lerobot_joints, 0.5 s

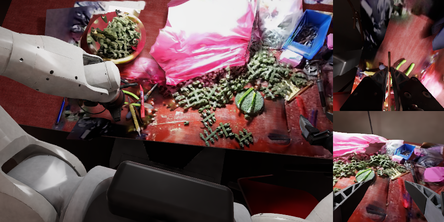R joints -109 -69 139 -115 -6 38 73, 352 -409 159, 76 29 -58, 38 -93 2, 80. L joints 138 46 -100 -130 88 -37 -5, 250 228 73, 0 1 -100, 87 49 0, 5. Camera 95 13 810, 24 6 -97, 25 -97 0
{"right_j1.pos": -108.5, "right_j2.pos": -69.2, "right_j3.pos": 139.0, "right_j4.pos": -114.9, "right_j5.pos": -6.2, "right_j6.pos": 37.6, "right_j7.pos": 72.7, "right_grip.pos": 100, "left_j1.pos": 137.6, "left_j2.pos": 45.6, "left_j3.pos": -100.1, "left_j4.pos": -130.1, "left_j5.pos": 87.6, "left_j6.pos": -36.9, "left_j7.pos": -4.9, "left_grip.pos": 6}

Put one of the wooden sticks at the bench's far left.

{"right_j1.pos": -108.5, "right_j2.pos": -69.2, "right_j3.pos": 139.0, "right_j4.pos": -114.9, "right_j5.pos": -6.2, "right_j6.pos": 37.6, "right_j7.pos": 72.7, "right_grip.pos": 99, "left_j1.pos": 136.2, "left_j2.pos": 45.4, "left_j3.pos": -99.7, "left_j4.pos": -130.7, "left_j5.pos": 87.3, "left_j6.pos": -37.2, "left_j7.pos": -4.5, "left_grip.pos": 0}
